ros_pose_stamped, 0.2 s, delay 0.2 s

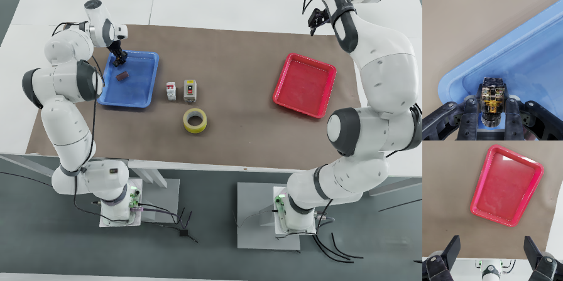R 547 -411 386, -3 -1 -100, 2 -100 1, 88. L 669 484 26, 0 0 -100, -57 -82 0, 29. Camera -183 -6 1142, 35 0 -94, 4 -100 2
right_pose: {position: {x: 0.5472, y: -0.4105, z: 0.3863}, orientation: {x: 1.000, y: 0.012, z: -0.013, w: 0.005}}
right_gripper: {position: 0.0882}
left_pose: {position: {x: 0.6690, y: 0.4841, z: 0.0262}, orientation: {x: 0.955, y: -0.297, z: 0.001, w: 0.001}}
left_gripper: {position: 0.0287}

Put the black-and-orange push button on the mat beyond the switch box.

right_gripper: {position: 0.0881}
left_pose: {position: {x: 0.6699, y: 0.4841, z: 0.0890}, orientation: {x: 0.955, y: -0.298, z: 0.001, w: 0.002}}
left_gripper: {position: 0.0002}
